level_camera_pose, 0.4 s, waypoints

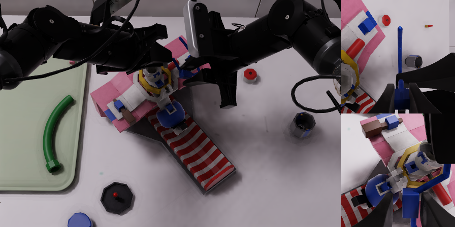R 25 675 399, -65 76 6, -13 -20 97, 22. L -23 640 411, 73 64 24, 67 -74 -6, 11. Camera 864, -1 90 43, 100 1 0
R506669350435576506487480597022 L494660353573564524567426494011

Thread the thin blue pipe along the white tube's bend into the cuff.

R511664349435576507488480597022 L494660353573564524567426494002
